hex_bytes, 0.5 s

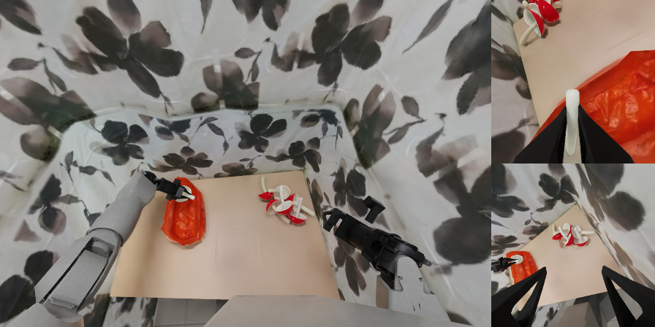R 283 586 156, -8 82 57, 85 36 -39, 89. L -283 866 358, 68 73 -8, -37 24 -90, 16. Base. Head 0 58. Camera 978, 0 84 54, 100 0 0

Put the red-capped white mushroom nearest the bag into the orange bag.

80080080080080080002C7B28598FD7CA80A807FFF800800800800800
